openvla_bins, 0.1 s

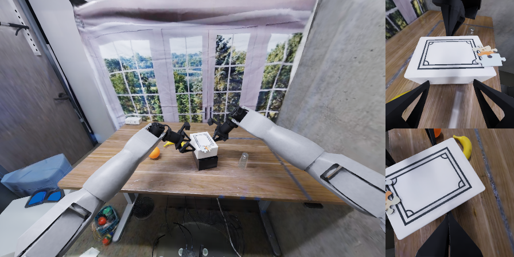R 126 69 727, -51 66 55, 23 -51 83, 0. L -9 91 693, 80 39 47, 25 49 -84, 89. Base. Camera 574, 0 -86 -51

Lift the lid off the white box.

115 129 126 129 123 125 0 116 131 123 128 123 125 253 128 128 128
